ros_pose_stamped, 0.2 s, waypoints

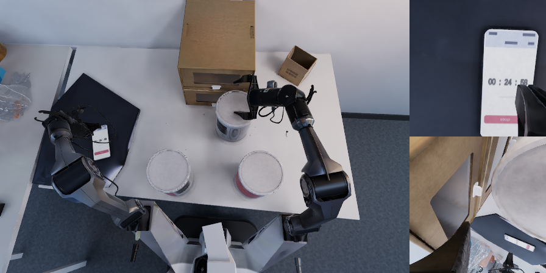R 418 -70 232, 36 64 -68, -85 -7 -52, 100. L 308 528 95, 20 6 -98, 30 -95 0, 0. Camera -1 4 958, 34 5 -94, 5 -100 -3
right_pose: {position: {x: 0.4180, y: -0.0699, z: 0.2322}, orientation: {x: -0.729, y: 0.556, z: 0.054, w: 0.396}}
right_gripper: {position: 0.0995}
left_pose: {position: {x: 0.3085, y: 0.5280, z: 0.0954}, orientation: {x: -0.983, y: -0.151, z: -0.104, w: 0.014}}
left_gripper: {position: 0.0000}

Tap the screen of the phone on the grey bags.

right_pose: {position: {x: 0.4145, y: -0.0699, z: 0.2182}, orientation: {x: -0.735, y: 0.557, z: 0.062, w: 0.382}}
right_gripper: {position: 0.0998}
left_pose: {position: {x: 0.3022, y: 0.5274, z: 0.0433}, orientation: {x: -0.989, y: -0.146, z: -0.024, w: 0.003}}
